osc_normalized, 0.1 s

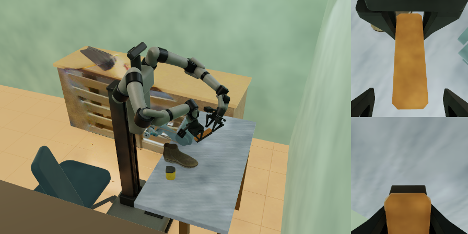R 391 -63 125, 27 10 -96, -73 67 -14, 34. L 443 2 164, -35 -54 -77, -73 67 -14, 64. Camera 743 -1456 1250, -28 78 -56, 94 34 0

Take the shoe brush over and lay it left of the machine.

[0.000, 0.000, 0.000, 0.000, 0.000, 0.000, 0.50, -0.008, -0.017, -0.025, -0.003, -0.001, 0.001, -0.37]
